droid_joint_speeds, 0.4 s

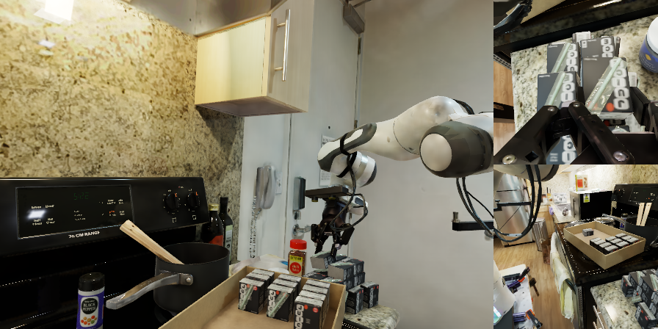R joints -33 41 -19 -71 37 81 60, 521 -366 74, 5 60 -80, 92 -34 -20, 48. Camera 330 532 325, 46 -89 0, -89 -46 5

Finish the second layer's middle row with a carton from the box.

[0.00, 0.00, 0.00, -0.01, 0.00, 0.00, 0.00, 0.58]
